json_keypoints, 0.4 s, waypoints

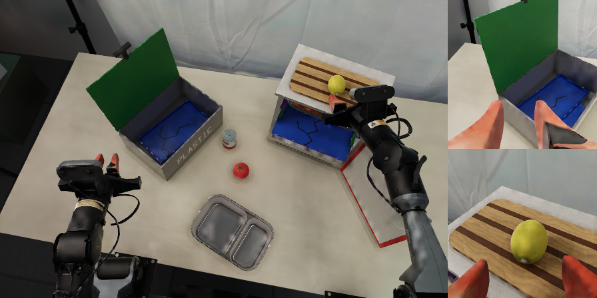R 463 -181 327, 86 30 -41, 32 -95 -1, 61. L 214 336 314, 90 18 -39, 19 -98 -1, 25. Camera -19 33 970, 42 7 -90, 17 -99 0
{"right": {"points": [359.5, -216.5, 375.6, 450.2, -142.7, 327.2, 476.0, -218.9, 326.2]}, "left": {"points": [106.0, 313.6, 360.3, 218.7, 313.5, 313.3, 210.0, 357.5, 313.8]}}

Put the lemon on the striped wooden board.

{"right": {"points": [364.7, -223.9, 378.2, 452.9, -149.7, 325.9, 479.9, -225.7, 325.8]}, "left": {"points": [106.2, 313.7, 360.0, 219.0, 313.0, 313.0, 210.1, 358.2, 313.6]}}
